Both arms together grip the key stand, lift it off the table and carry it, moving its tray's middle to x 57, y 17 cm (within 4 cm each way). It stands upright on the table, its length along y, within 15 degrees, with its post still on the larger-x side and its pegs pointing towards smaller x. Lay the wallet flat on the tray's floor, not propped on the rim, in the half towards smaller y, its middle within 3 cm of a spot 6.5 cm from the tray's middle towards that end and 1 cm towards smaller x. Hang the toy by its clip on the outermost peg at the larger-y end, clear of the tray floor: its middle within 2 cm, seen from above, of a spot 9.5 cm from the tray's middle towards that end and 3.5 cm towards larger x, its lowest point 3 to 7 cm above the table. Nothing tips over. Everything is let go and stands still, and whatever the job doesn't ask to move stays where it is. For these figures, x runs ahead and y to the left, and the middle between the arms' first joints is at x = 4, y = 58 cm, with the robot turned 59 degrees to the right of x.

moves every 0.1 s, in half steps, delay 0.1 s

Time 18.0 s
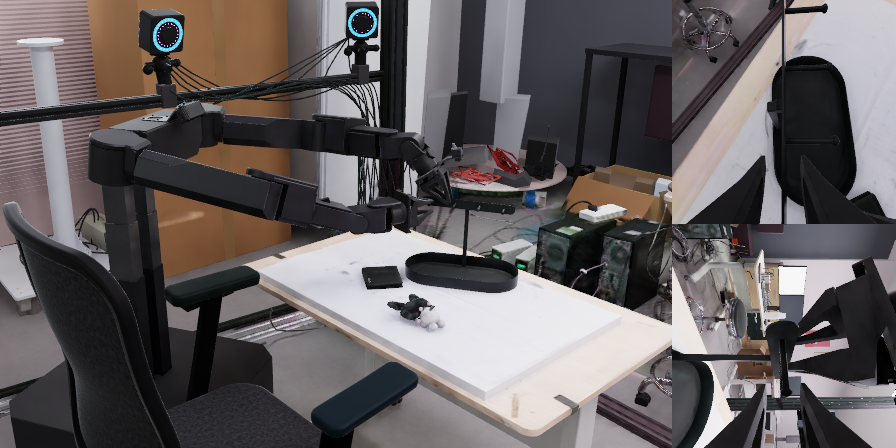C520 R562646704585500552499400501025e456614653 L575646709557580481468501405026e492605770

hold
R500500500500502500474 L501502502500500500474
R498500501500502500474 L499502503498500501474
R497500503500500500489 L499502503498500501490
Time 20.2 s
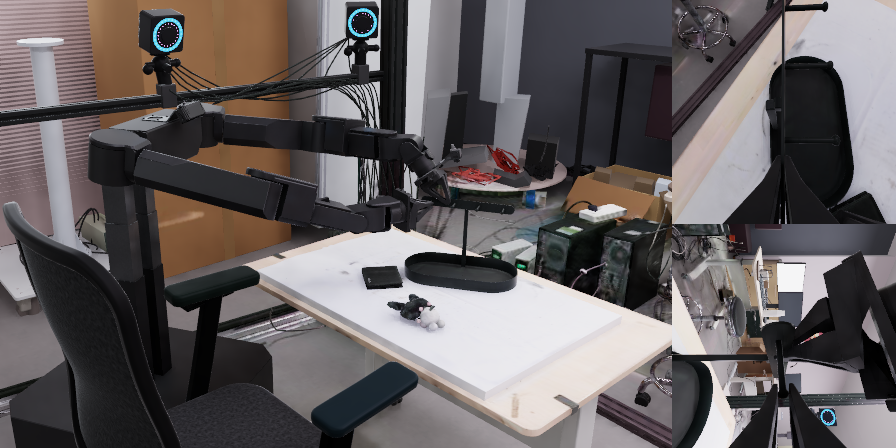C520 R561645704586500551501400500008e456613653 L574647709557579478468496405002e491606774

R474424547499490496492 L476422534492514490499
R481432536500492494492 L483428525495510491499
R480444535501494491492 L483438523495512491499
R474450541501494491492 L480442533494516489499
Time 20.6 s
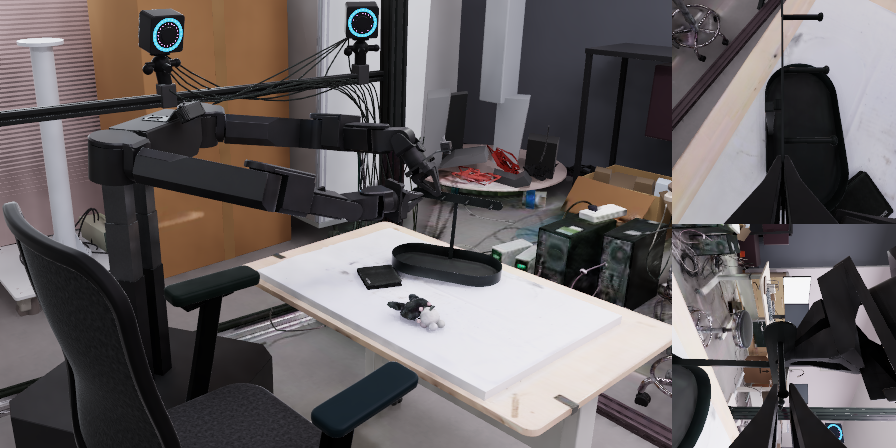C520 R555642712583504556504400500008e456608650 L569643716555579472462493408002e489607787

R477454544499494492492 L480446533495514491499
R476460547499492492492 L477452538495514491499
R474460552499492492492 L475454538493518492499
R478462546497494492492 L479454537493514492499
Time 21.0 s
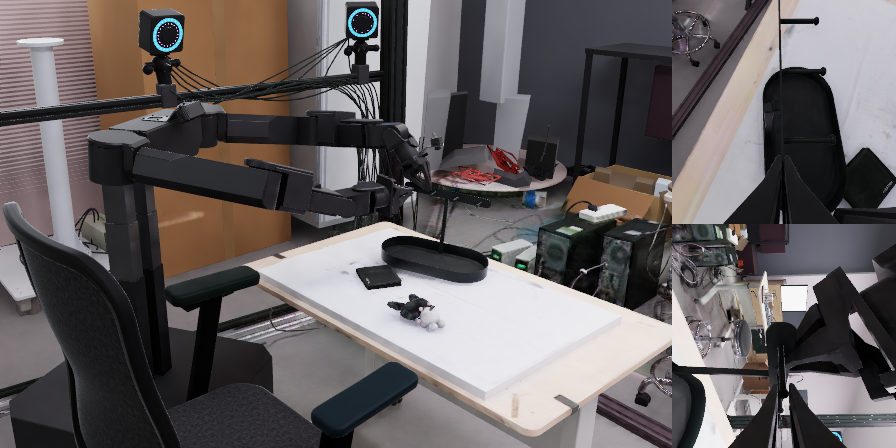C520 R549641721581503559504400499008e456607650 L563642724551578465452493413002e486607797

R478460550497494492492 L480452539495512491499
R474460552499492492492 L475454537495516491499
R480462545499492492492e501488510 L480454535495512491499
R480464550499494492492 L479456537495512491499
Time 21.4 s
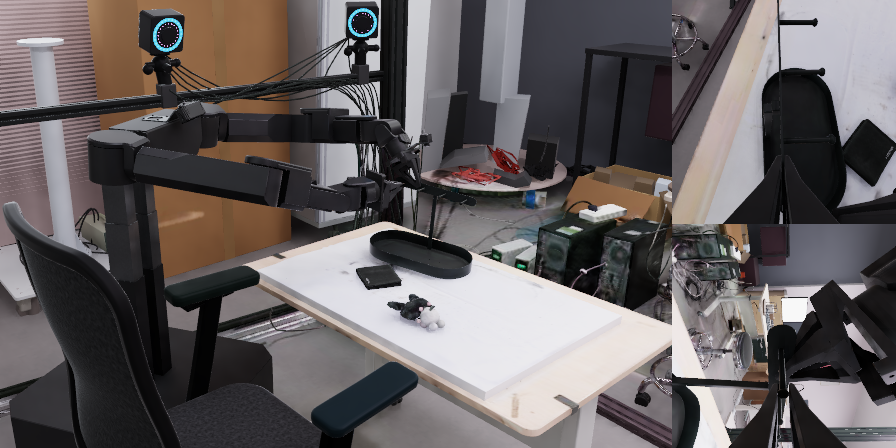C520 R542640732577503563504400500008e456606653 L556642732547578460443492418002e481607809

R476464551502494493492 L475456537493518492499
R479470548502494495492 L478462533494512494499
R480476545502494495492 L480468535495510493499
R481484543500494494492 L480474528495514491499
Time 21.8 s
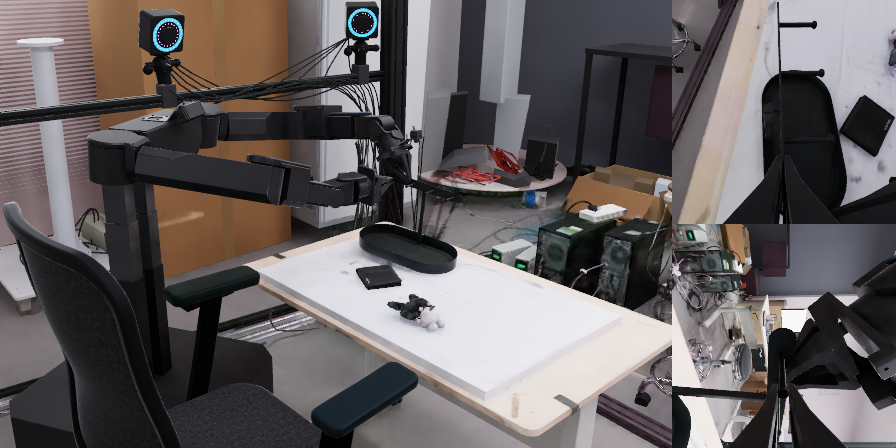C520 R537640741574503567503400501008e457606656 L551641740543578455435492424002e475607818

R484486540500494494492 L483476529495510493499
R492498526502496495492 L493486517495504493499
R499508509e501524504 L499498503496502495499
R502514506e501528502 L500502500496502495499
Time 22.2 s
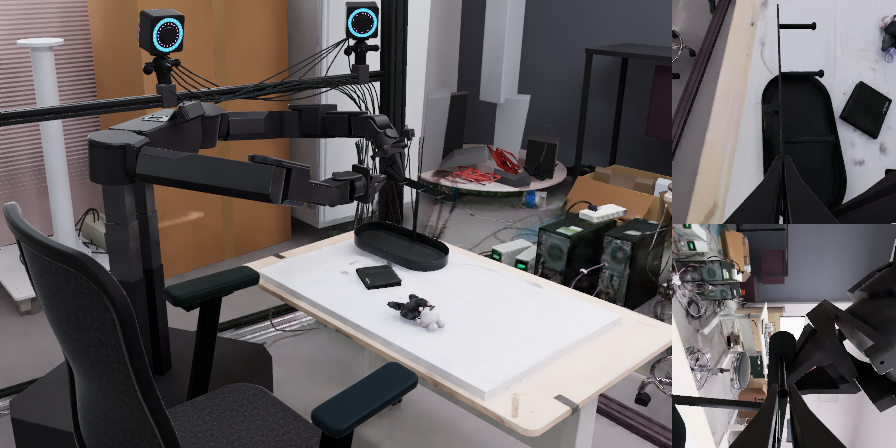C520 R533641747572501569501400501008e457607659 L547642746542577451430493429002e471607823

R506506504 L503496497
R505504502 L503496497501500497499
R507502502499500498492 L506496498505500496499
R507506502 L506500498507500495499
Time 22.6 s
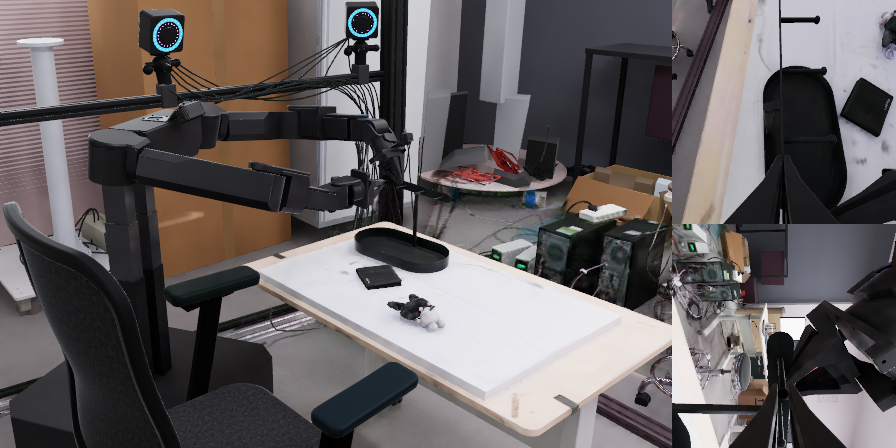C520 R532644748572501570501400500008e457611658 L546645746542577451430493429002e470608824

R507504502 L506500498505500496499
R506506500 L506502498508500497499
R508506499e498520501 L506506500512500498499
R508508499e497522499 L508508499512500498499
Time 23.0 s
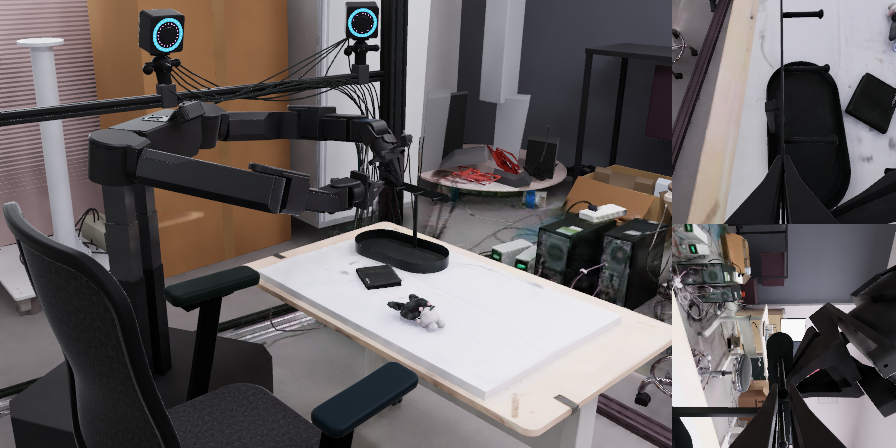C520 R532645749571501570501400500008e457613659 L546646746542578454430496429002e470608824

R509502497 L507502495508500499499
R509500495 L506502494
R509502495 L506502494
R509502495 L506502494
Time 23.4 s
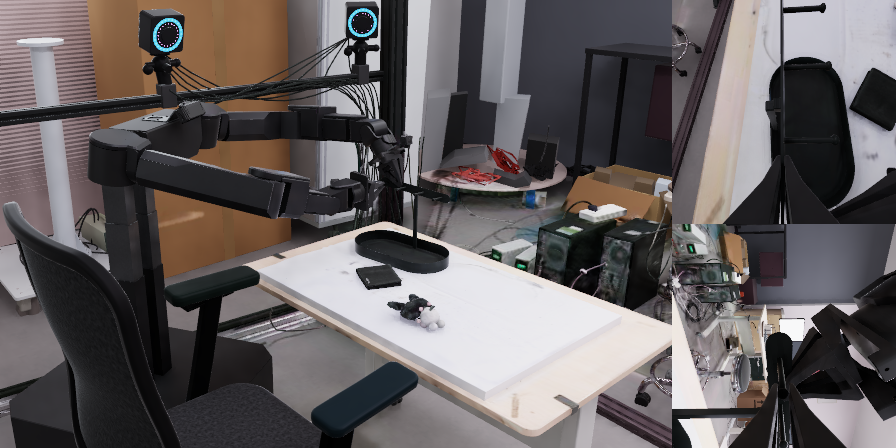C520 R532645749572500570501400499008e457615658 L546646747543579456430499429003e471608824

R507502495 L506502494
R507502495 L506502494
R508500497 L506502494
R506500498 L506502494
R506500498499500498518 L506502494504500499524
R506500498499500498518 L506502494504500499524
R505500496500502500514 L506498492502500499517
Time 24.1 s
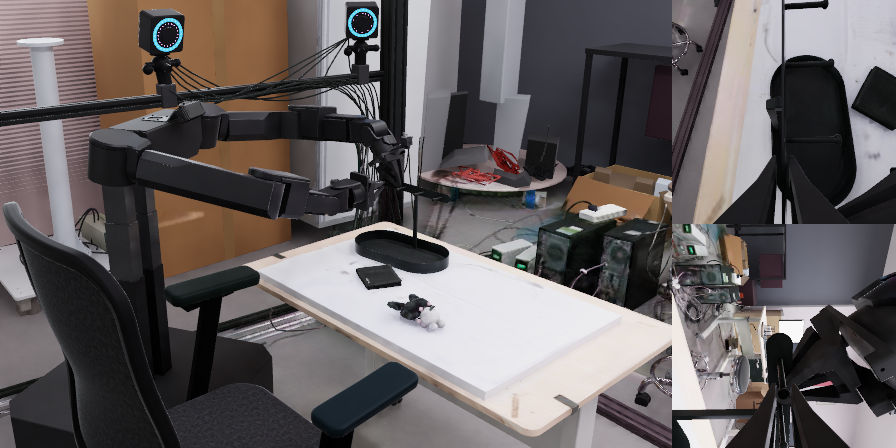C520 R532646749571500570500400499017e457615658 L546648747542580457430499429016e471608823

R506496498 L507488495
R502494499 L507492502
R502494499 L507492502
R502494499 L504492501
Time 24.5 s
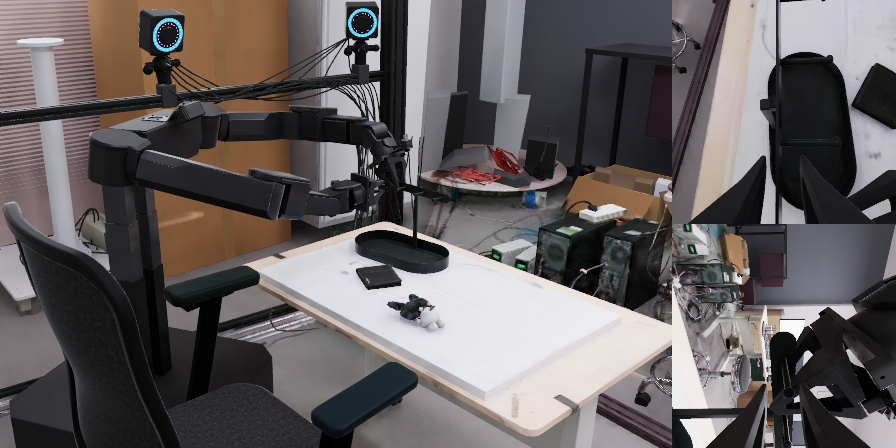C520 R532646749571500570501400499024e457616659 L546649746542581458430499429025e472608823

R502494499 L504492501
L502492499
R468498463 L488468515
R433498426503502501500 L473444526
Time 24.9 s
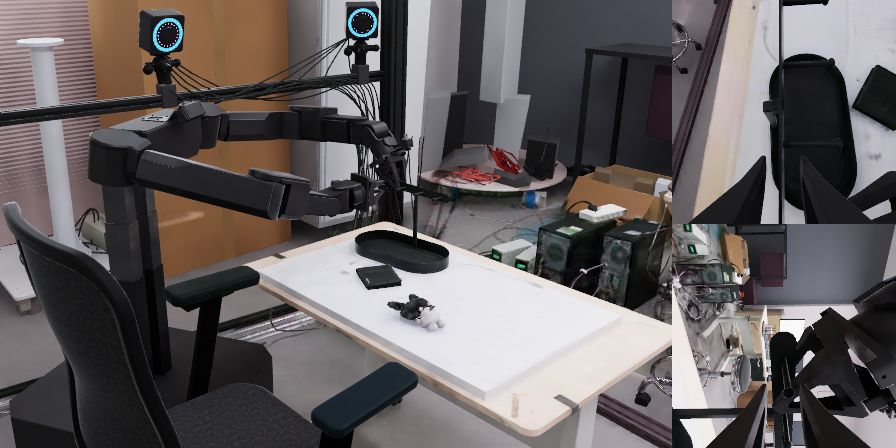C520 R532646748572500570501400499024e456616656 L546648746542581459430500429025e471608823

R425496397519510510500 L458434508506506498509
R441490394533522520500 L452440485513512500509
R446488413540524524505 L449462442518520502520
R445498422543522525505 L453478415522524503516
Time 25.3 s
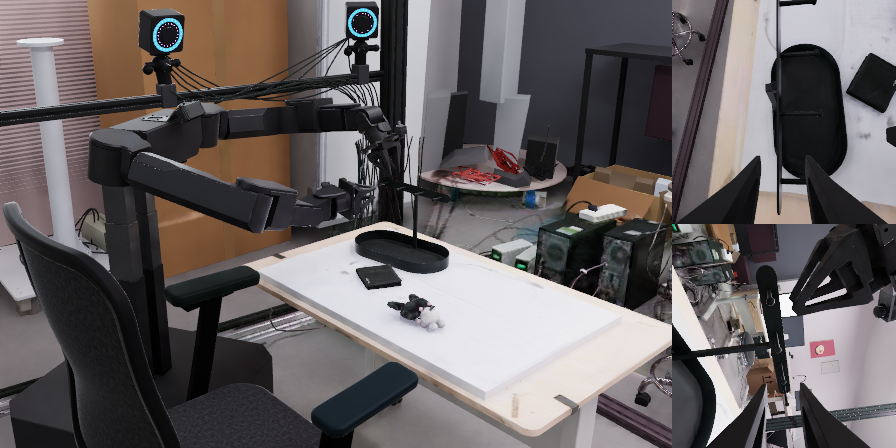C520 R524644726582496557506401485025e451617637 L540638749539585464429503430037e470603824

R453500417544524527505 L451492403523526505521
R461494408543528525500 L453498410523524505514
R461490410544528523500 L459500419525522504521e536456434
R458492413544526523500 L463502420523520505516e533446427
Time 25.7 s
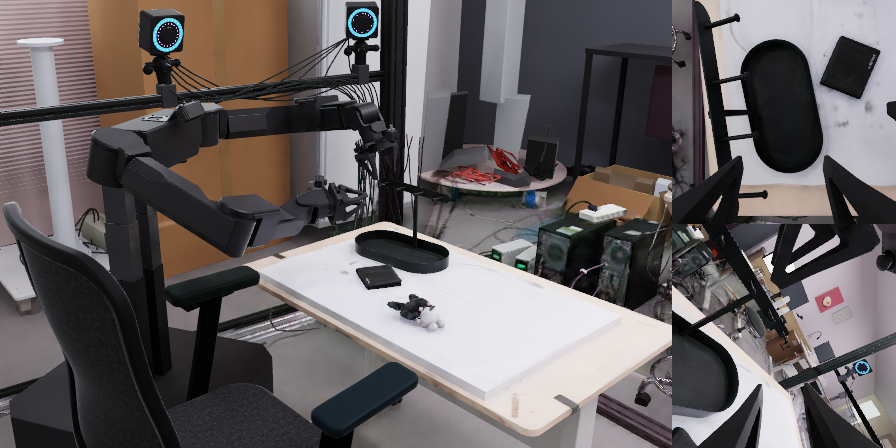C520 R518644708593497536515413454031e443625624 L533636732531591474419511442065e478600813

R458496413542526523505 L467512420523518505514
R460490410542528521505 L475530424521516505507
R461488410542528521505 L488546432519512506507
R460490412542526521500 L499550437515508505505e521470416
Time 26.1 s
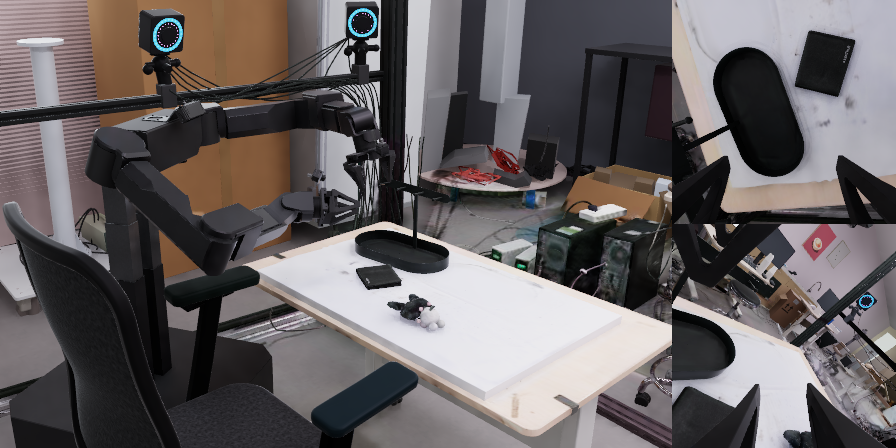C520 R513643688599506513514433427035e434631615 L526639716526595485412517455083e485593797

R461490410542528521500 L500556441515508505506e518466413
R463490409542528521500 L505548447520508501500
R463486409541528519500 L504546439514508504505
R463486407541530519500e456494460 L501554438515508505500
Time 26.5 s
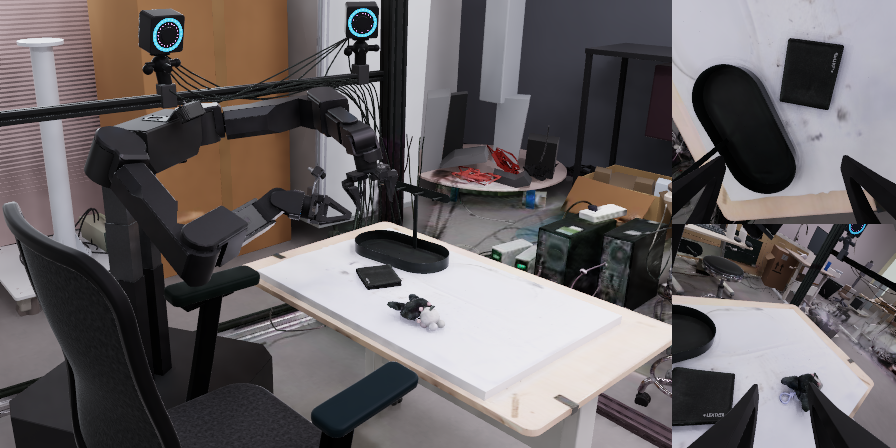C520 R508642668597522494504460408037e426634607 L526647703523597493409519464090e488589779

R463488409541530519506e459490462 L502558440515506505506e505494401
R466482410538528518506 L498570441515506507500e501498396
R469478407538530518506 L503566450518506502506
R468480403538532518500 L508554446511504502500
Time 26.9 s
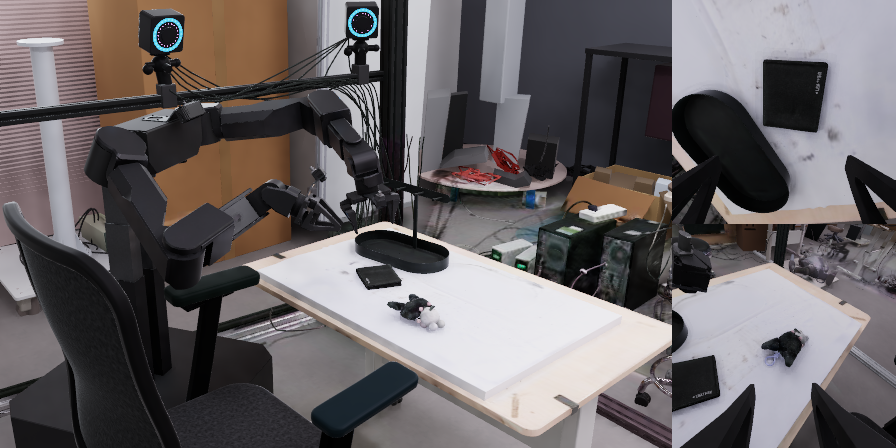C520 R502642649588543481485488402043e419633601 L525658689519598502406519472096e490589760

R480482443522516507500 L511572464512502504500
R493482479503504497500 L508598480510502505500e495540432
R494494502 L511604502506498504500e497542455
R495496504 L517594517505496502500
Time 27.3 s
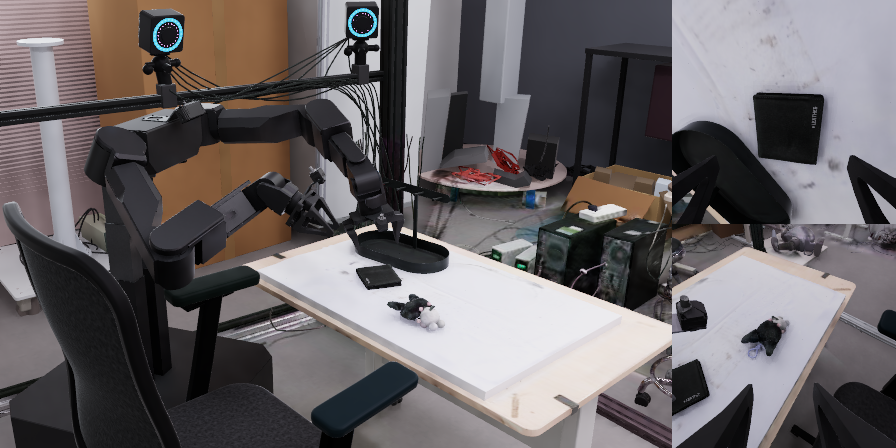C520 R499640639583551477474500403045e414632597 L527669680520598505405520477099e488593746

R493498505 L508566516
R493498505 L500538513
R496498506 L494514502
L496512501
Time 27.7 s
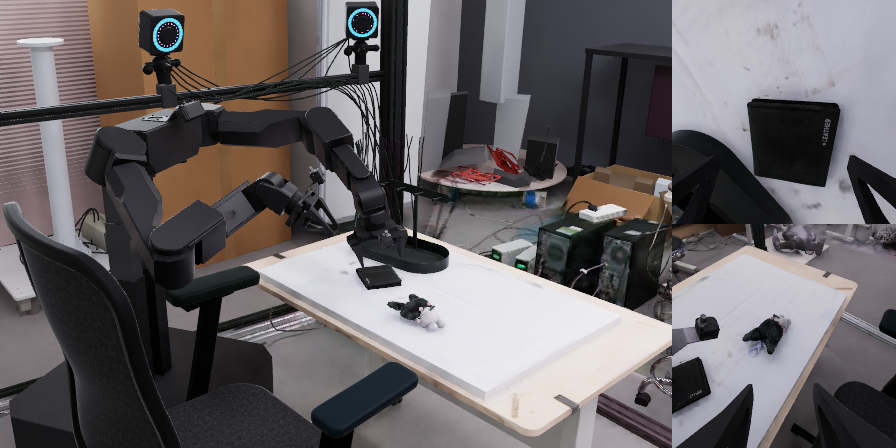C520 R499640639583551478475500403045e414632597 L529678682519598507405520476099e488598743

L494512502
L494512502
L494512502
L494512502
L496508501
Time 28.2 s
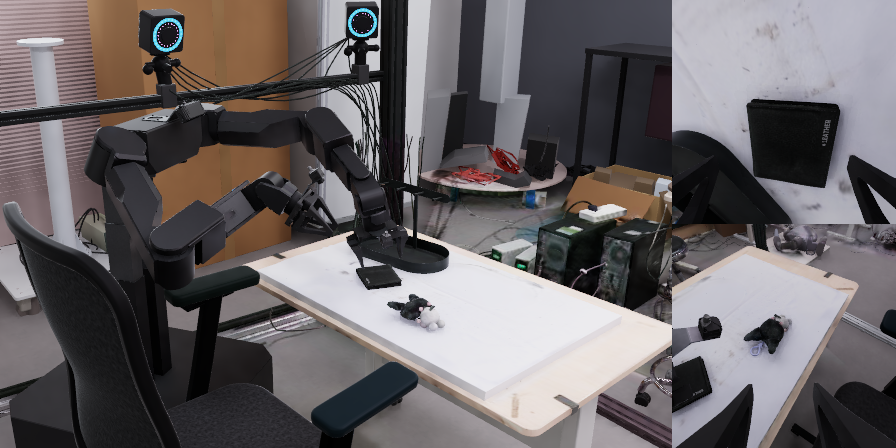C520 R498640640583551479475500403045e414632597 L529678682519598507405520476099e488598743

L498504501
hold
hold
L499522503
L498542505
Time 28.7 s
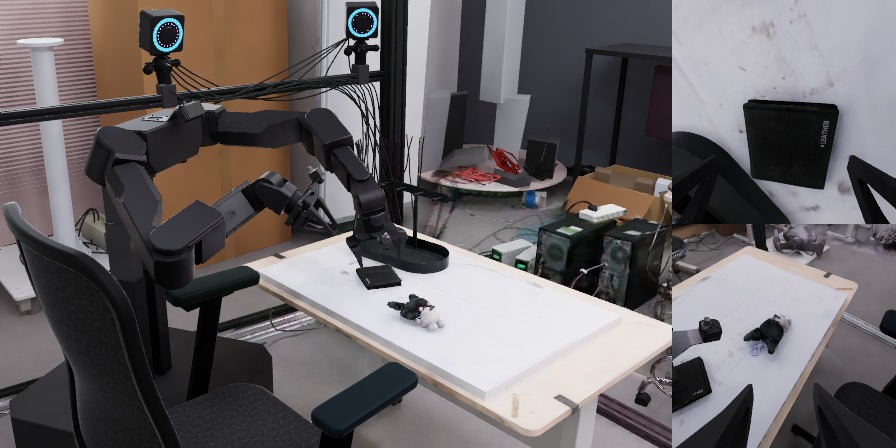C520 R498640640583551478475500403045e414632597 L529679682518598507405519476099e489599743

L497538510
L498528505
L504518501
L504522501
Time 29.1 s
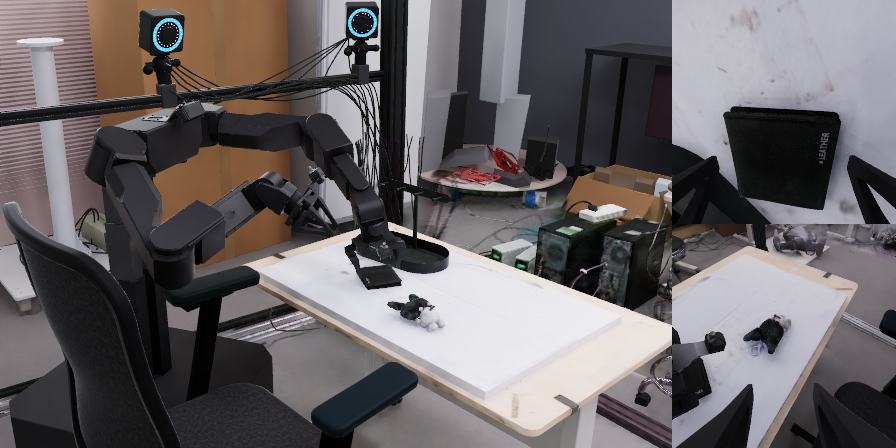C520 R498640640583551478475500403045e414632597 L528686683518598507405519476099e489603742

L503524503
L508514504
L514506504
L516502503501500502500
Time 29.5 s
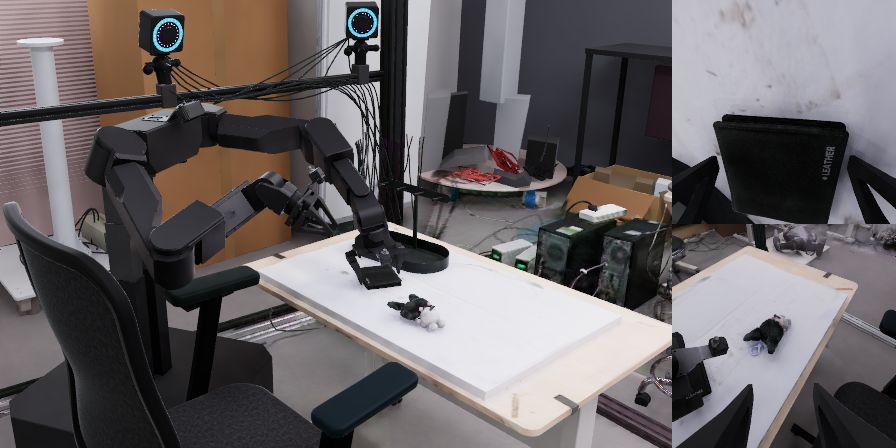C520 R498640640583551478475500403045e414632597 L529690683517598507405519476099e489605741

L512506504498500507500
L511510502496498514500e499522496
L511510502494496519500
L512508498492494520500
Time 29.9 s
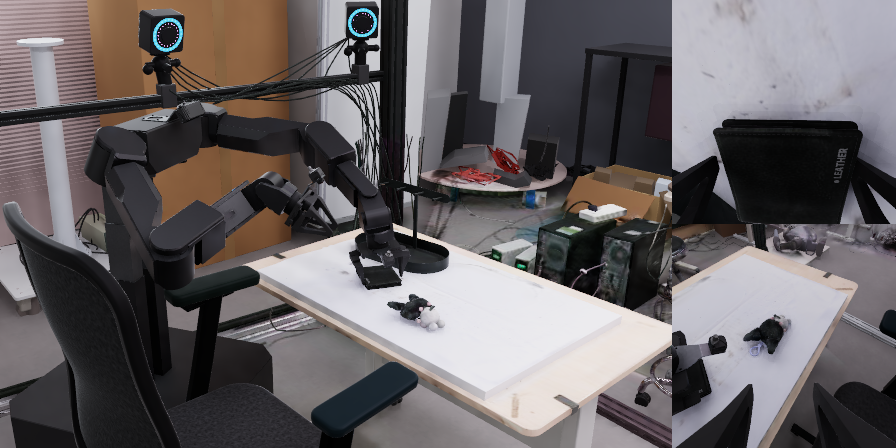C520 R498640640583551478475500403045e414632597 L530691684510599506403511479099e488608740

L513508500495494517500
L512504498496494508500
L511502500496494501500
L505500502
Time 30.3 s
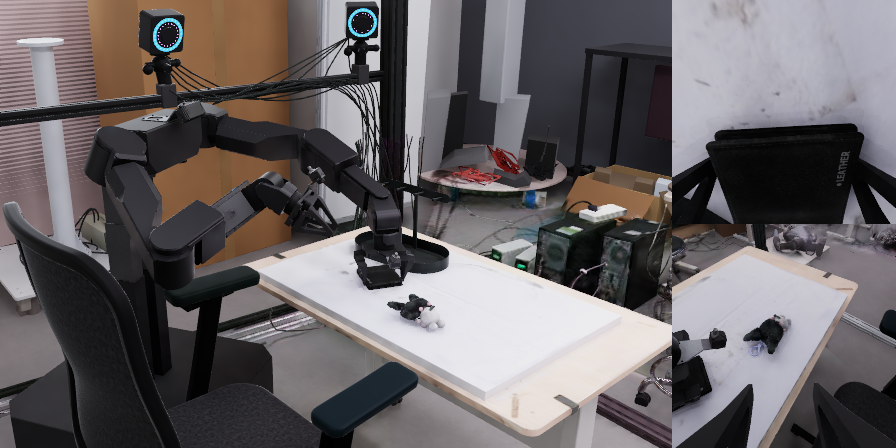C520 R498640640583551478475500403045e414632597 L531693684500600504403501478099e487612737

L503500503
hold
L502500499498498501460
L502500499500498500460
L503500501500498500460
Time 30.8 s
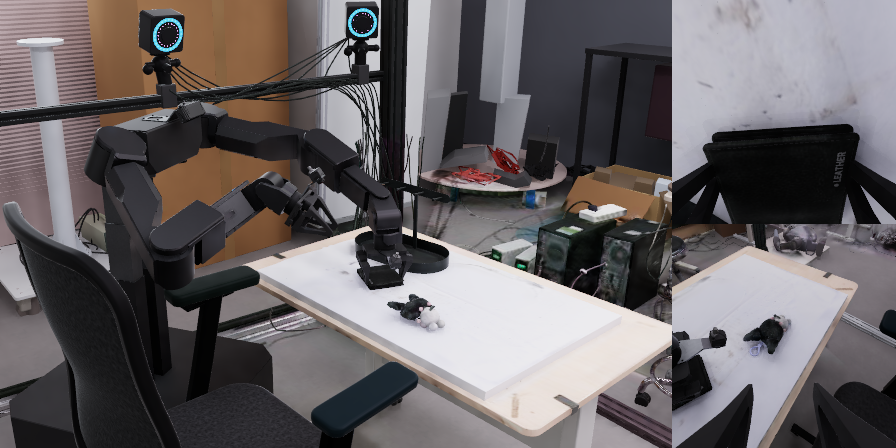C520 R498640640583551478475500403045e414632597 L531693683500600503403501477089e487612737

L503500503500500500460
L501500502500500500460
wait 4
L500456500
L500410500
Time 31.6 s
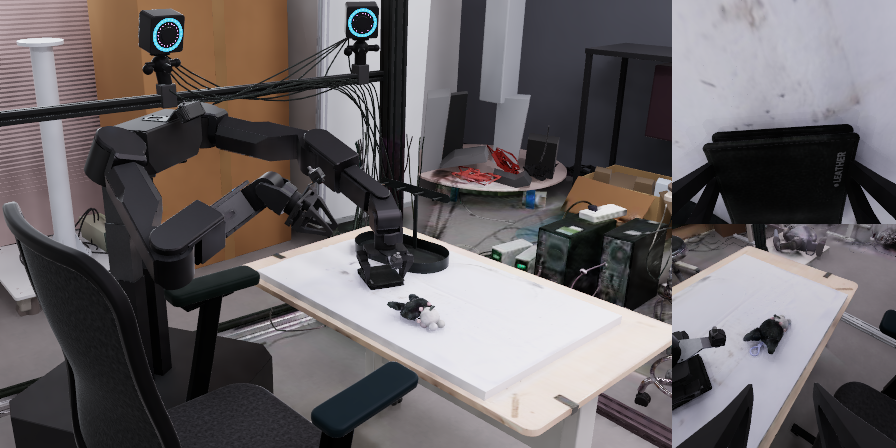C520 R498640640583551478475500403045e414632597 L531693684500600503403500475089e487611737

L510410511499518498490
L530420519498534494490
L535460532502534493490
L543480544502530493490
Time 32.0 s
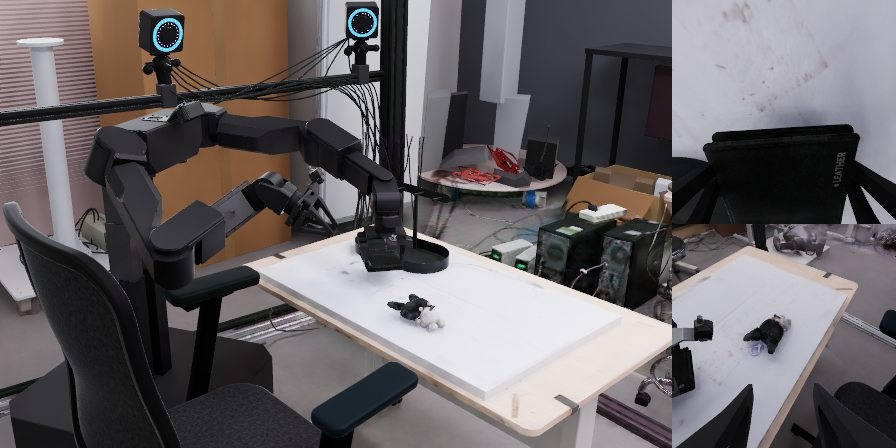C520 R498640640583551478475500403045e414632597 L531682686499600504400499493089e488605741

L547482549504530494490
L550480552506528492490e494488483
L548480546504528492490
L542476536506534492490
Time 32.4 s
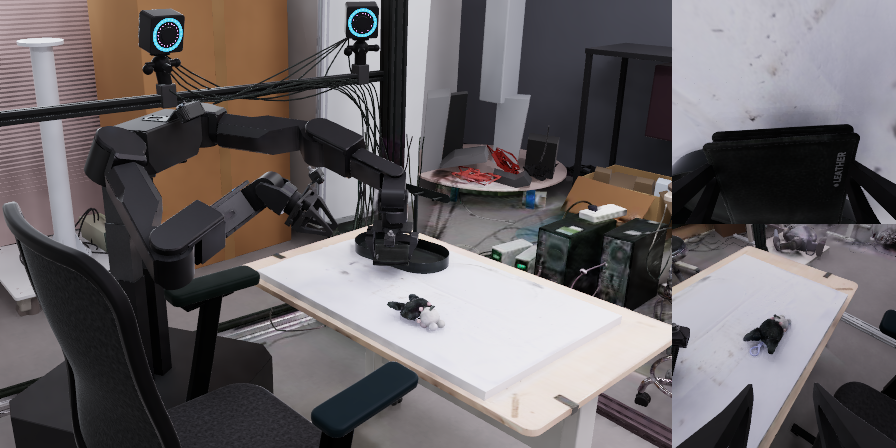C520 R498640640583551478475500403045e414632597 L537682696501600505402500519089e488605739

L544472529503530490490
L546470533503530490490
L545464537503530490490
L544458533505530490490
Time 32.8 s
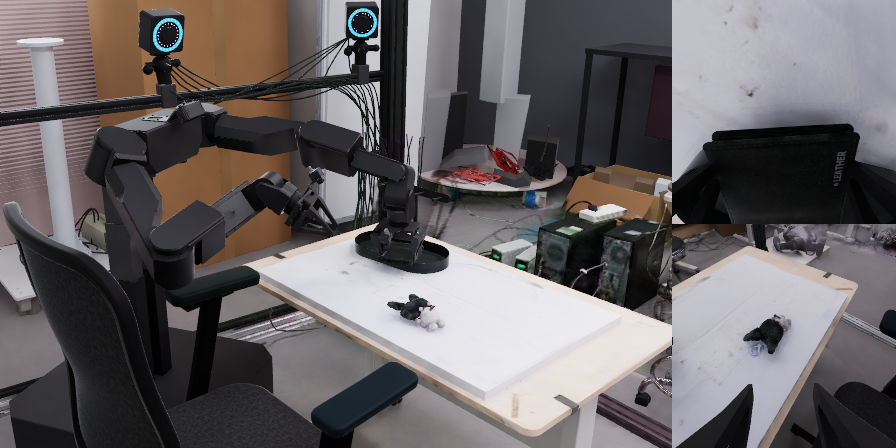C520 R498640640583551478475500403045e414632597 L542684704503600505410501544089e485605730

L541466536507538491490
L527480533507540495490e511470530
L514502527504534501490e516482539
L510514522497526503490
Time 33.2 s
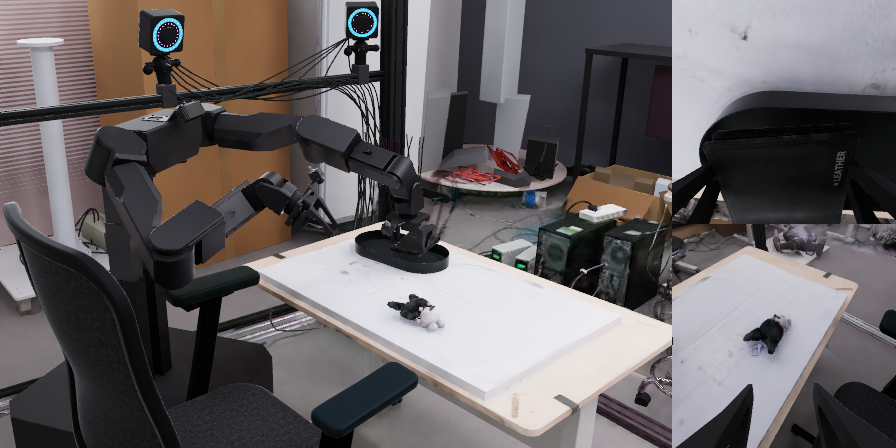C520 R498640640583551478475500403045e414632597 L551680711511599508425503566089e484602729

L507508514502516499490
L492516503503506503490
L499520503
L503524501e504522505
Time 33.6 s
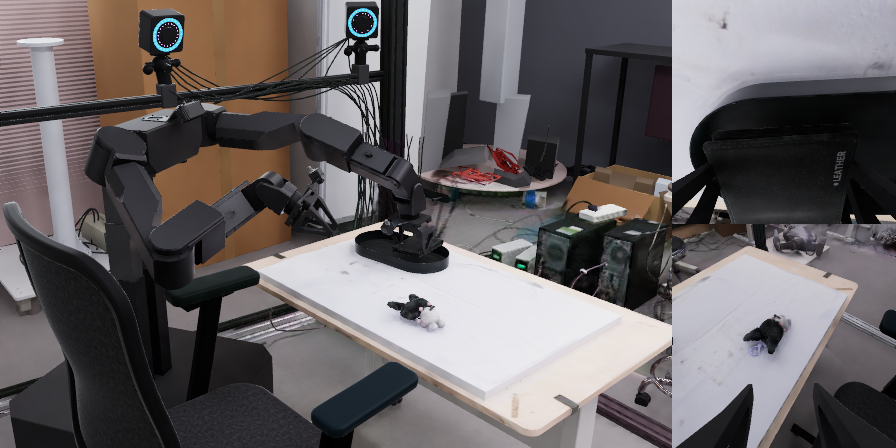C520 R498640640583551478475500403045e414632597 L552683714511599505431504572089e486602733

L500518500e503518509
L490516478487496505490
L504504499
L501508497
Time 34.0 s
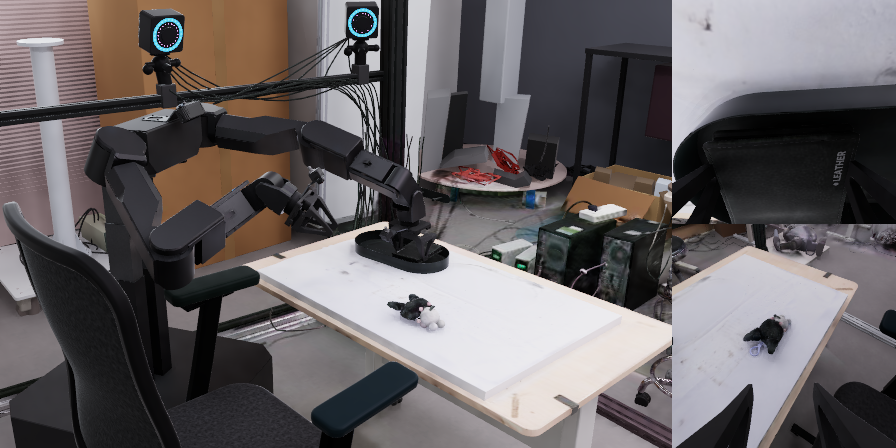C520 R498640640583551478475500403045e414632597 L552687714511599506431503573089e486606733

L499512498
L501514502
L504508499
L503500497e501508504
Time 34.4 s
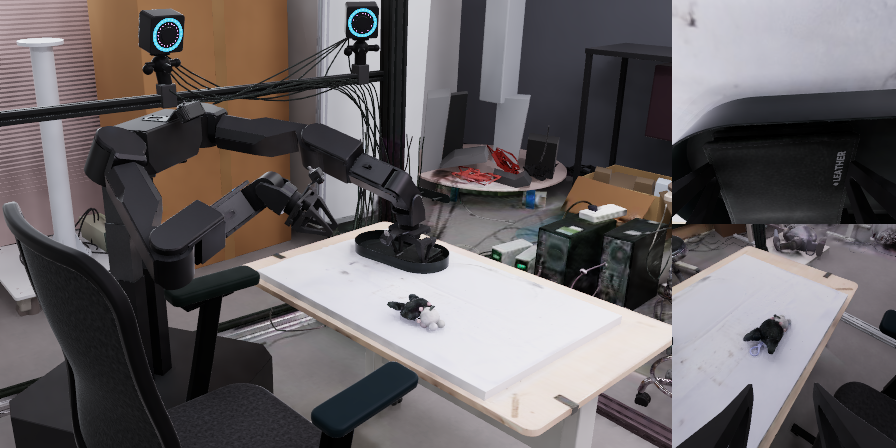C520 R498640640583551478475500403045e414632597 L552690714511599505431503573089e486608733

L503494497e502502506
L494498483491498503490
L502494499
L502494499
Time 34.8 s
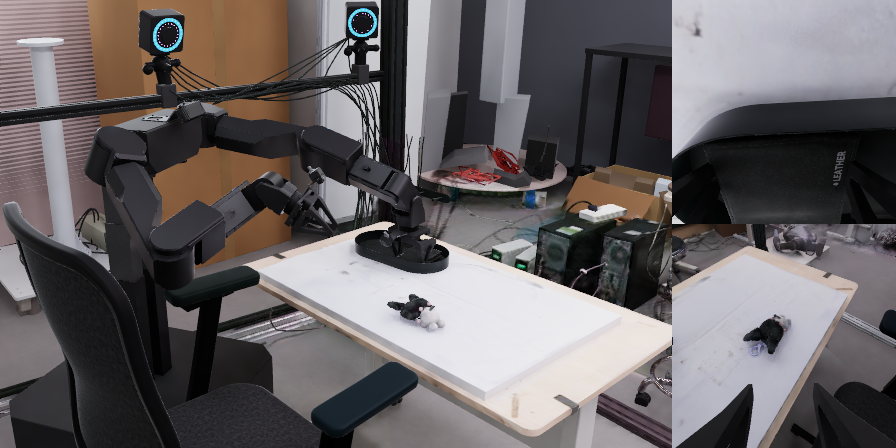C520 R498640640583551478475500403045e414632597 L552691713511599505432504573089e486609734

L502494499
L503494501
L503496501
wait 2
L501498502502500499514
L501500502502500499513
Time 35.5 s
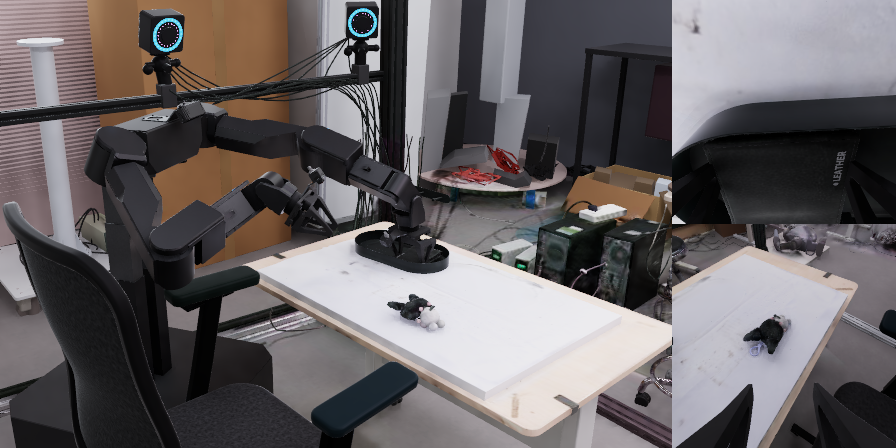C520 R498640640583551478475500403045e414632597 L552691713511599506432504573089e486609734

L500500500500500500511
hold
hold
hold
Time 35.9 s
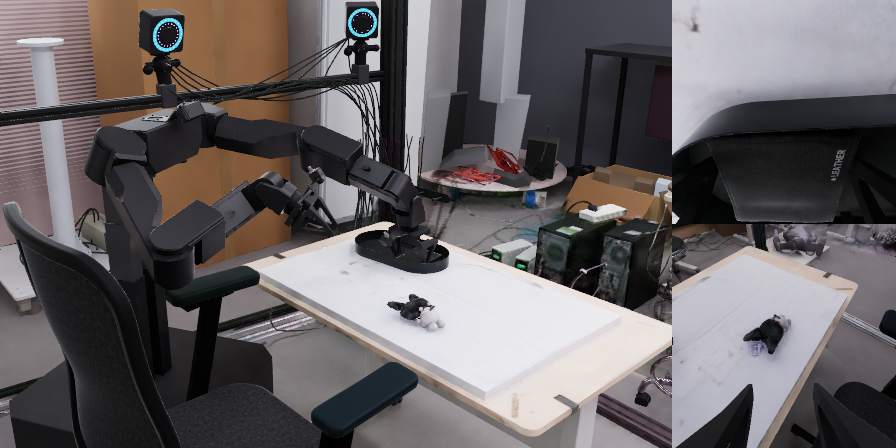C520 R498640640583551478475500403045e414632597 L552691714511599506432504573099e486609734

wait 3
L491450493498498501500
L485400488496496501500
L476388468475484501489
L461414457461468499489
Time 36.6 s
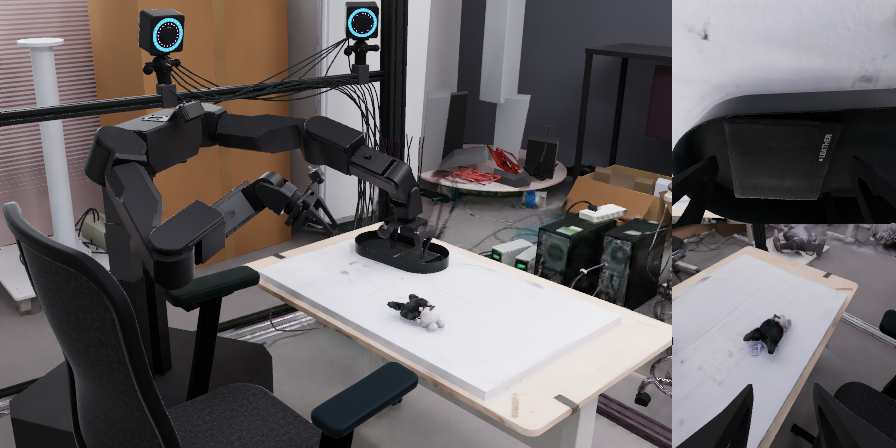C520 R498640640583551478475500403045e414632597 L549680713510599506427504568097e488604743

L442452457451468507484
L437480467453466510490e507548638
L439490473460466508485e495532612
L437484478472472504490
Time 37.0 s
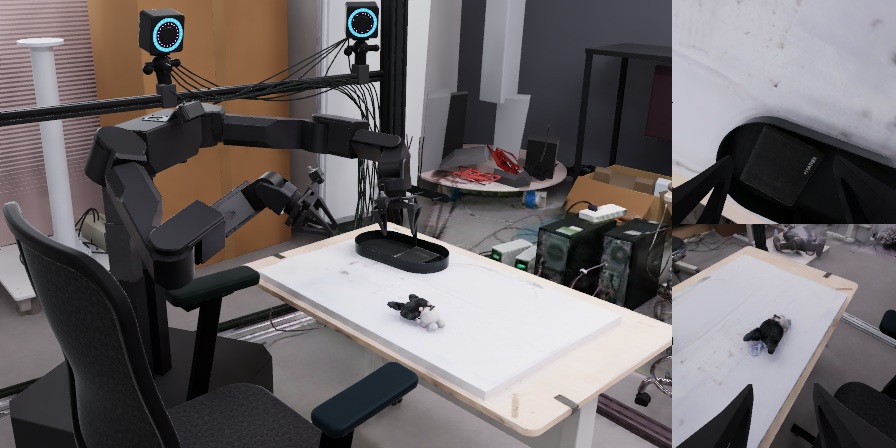C520 R498640640583551478475500403045e414632597 L541667705511596475409520537074e491606771

L438498446462474507489
L452520430463474505494
L459532419462470507491
L463532413460470508494
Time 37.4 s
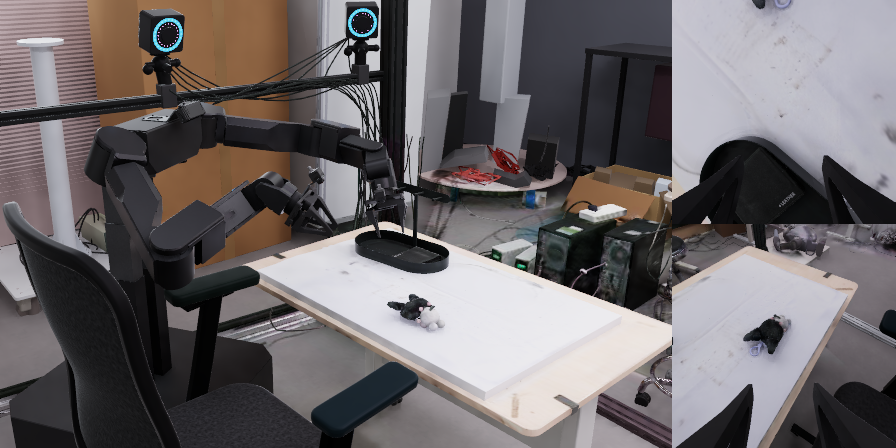C520 R498640640583551478475500403045e414632597 L536666696520587456403524505058e490614784

L467532412460470508491
L467532408460468508494
L463532401458470508492
L463532403460470506495
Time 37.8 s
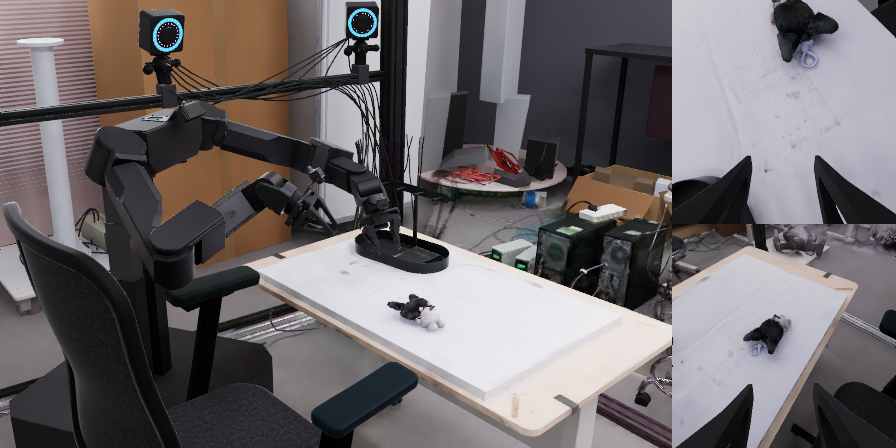C520 R498640640583551478475500403045e414632597 L534671681533572439406517470046e488629781

L470536404462468507491
L473538401461470510493
L500554398475482507500
L533576403491492505500
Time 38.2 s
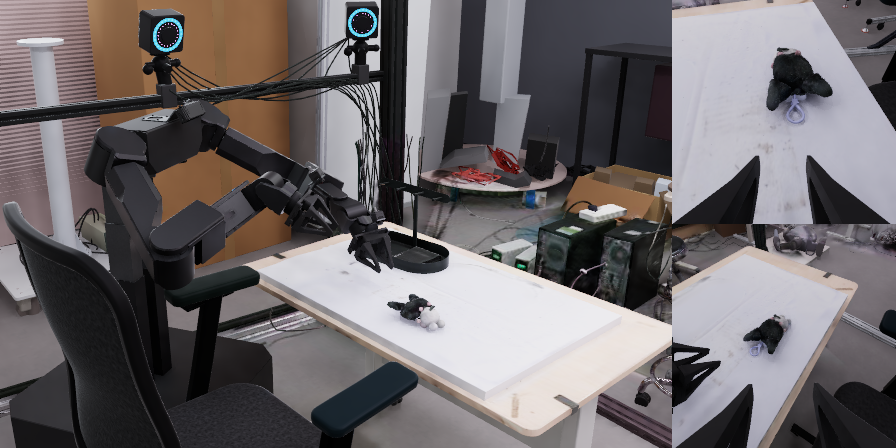C520 R498640640583551478475500403045e414632597 L530677662545554429415503448035e484644770

L547560458503490503500
L534536505508490504500
L521510518
L517506513
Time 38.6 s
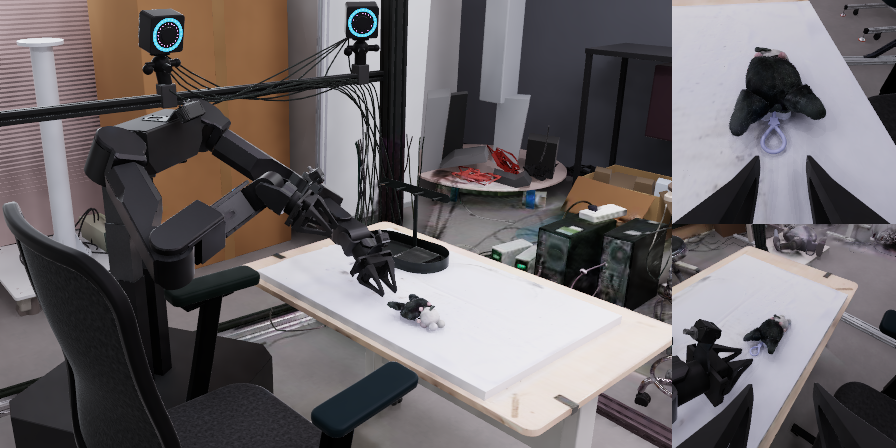C520 R498640640583551478475500403045e414632597 L533685651546553429416499446035e482648756

L511504507
L508502506
L508500504
L507500502
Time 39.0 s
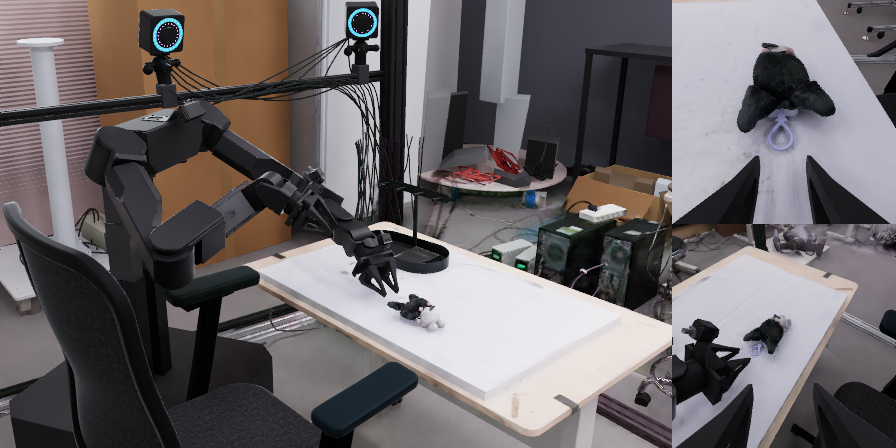C520 R498640640583551478475500403045e414632597 L534686652546554430417499445035e482648757

L505498502
L502496499
L499496498
hold
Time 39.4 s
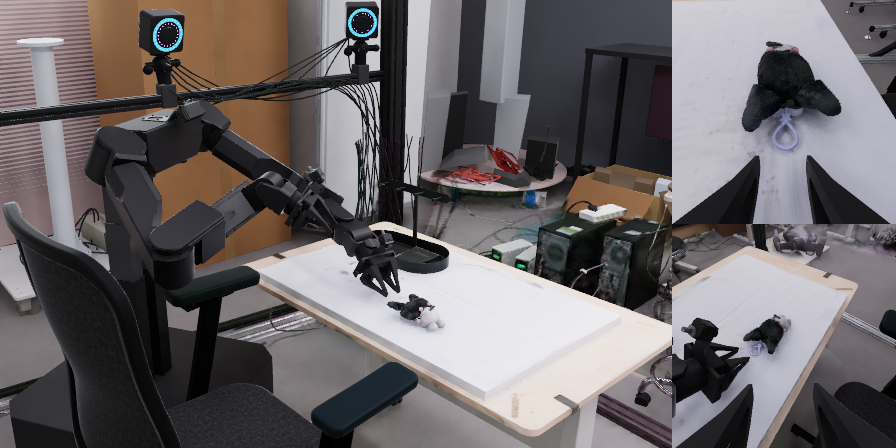C520 R498640640583551478475500403045e414632597 L535686653547554430417500444035e482647756

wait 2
L504506488500504500500
L511512477500508500500
L516514486
L508518482
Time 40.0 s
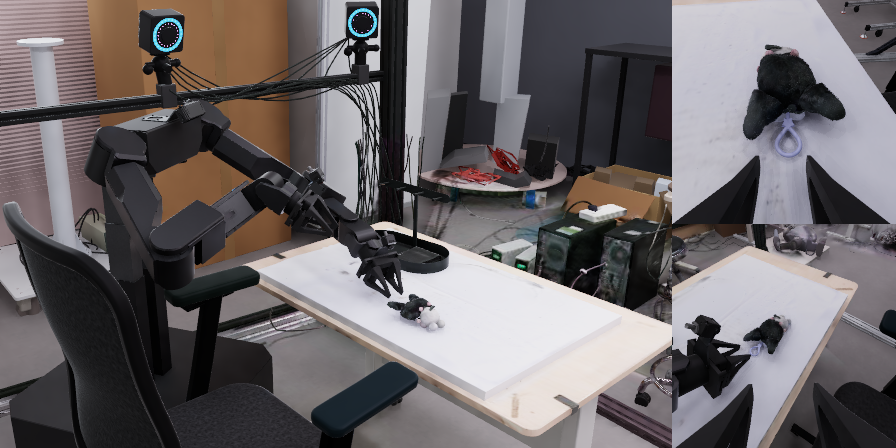C520 R498640640583551478475500403045e414632597 L537687651545554429415501447035e483646755

L503518480
L506520481
L501512485
L502510489
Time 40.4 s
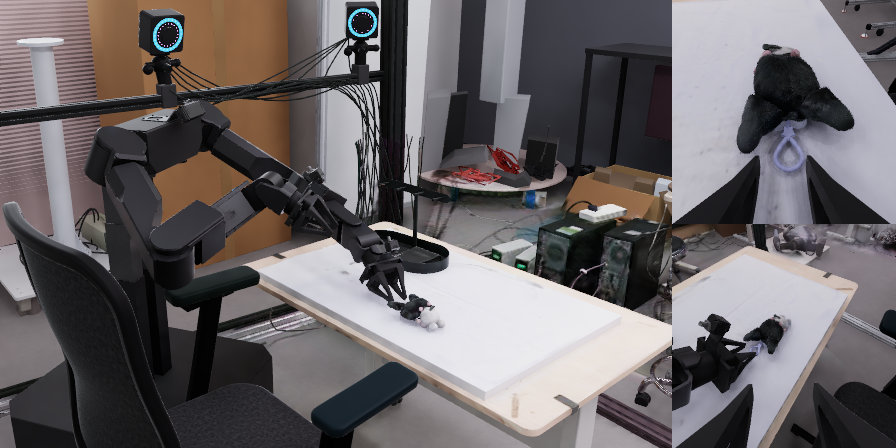C520 R498640640583551478475500403045e414632597 L538689649545554429415500447035e482645750

L502512489
L503514484
L502514482
L501512485
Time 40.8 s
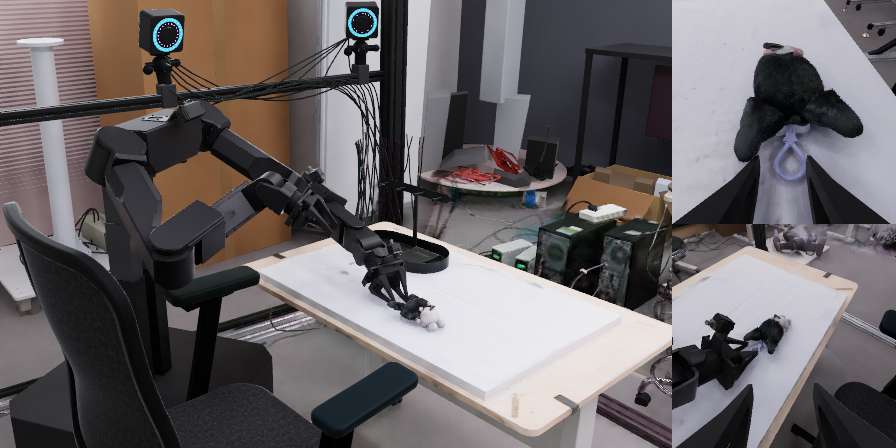C520 R498640640583551478475500403045e414632597 L540690647545554429415500447035e482645747

L499508492
L498506494
L496504495
L495504493
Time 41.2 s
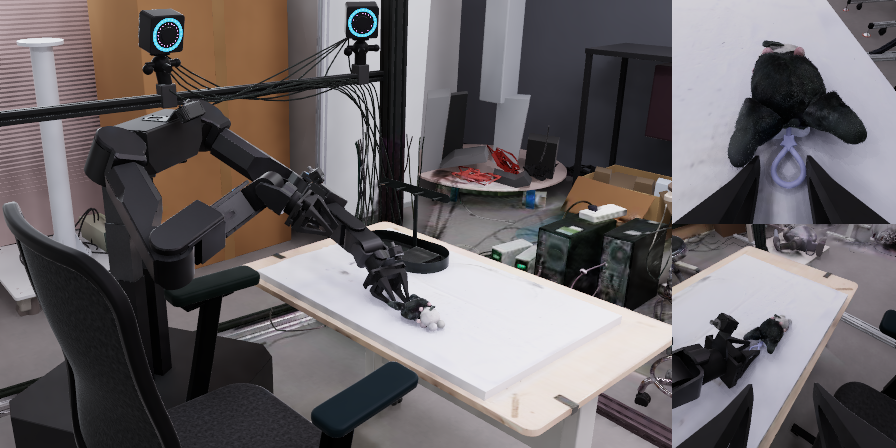C520 R498640640583551478475500403045e414632597 L540691646545554429416500446035e482644745

L495502493
L494502494
L495502493
L496502495
